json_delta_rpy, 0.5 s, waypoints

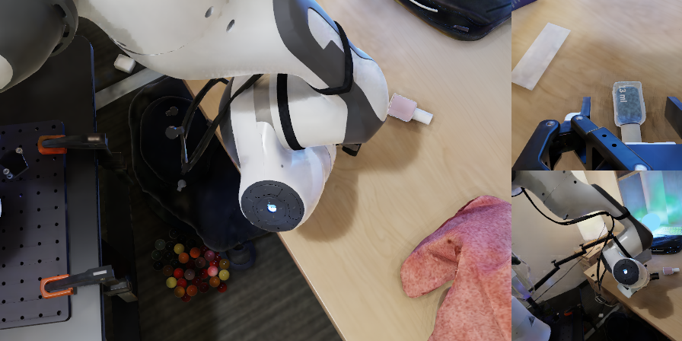R 551 103 25, 34 62 -71, 86 -51 -3, 74. Camera 395 -275 926, 4 31 -95, 99 -13 0

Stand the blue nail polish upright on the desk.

{"arm": {"position": {"x": 1.0, "y": 0.1, "z": -2.8}, "rotation": {"roll": -0.8, "pitch": -1.6, "yaw": 1.5}, "grip": 0.24}}
